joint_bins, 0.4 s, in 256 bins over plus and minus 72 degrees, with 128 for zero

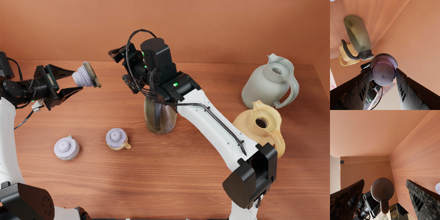R joints 37 111 108 -19 -16 83, 438 136 343, 55 76 -35, -19 -30 -94, 93. L joints 23 92 94 -60 58 -102, 384 265 332, 61 -66 -45, 79 48 38, 49. Camera 0 7 840, 50 -2 -87, 0 -100 2

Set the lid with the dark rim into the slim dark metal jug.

126 138 128 152 110 138 254 128 128 128 128 128 128 66
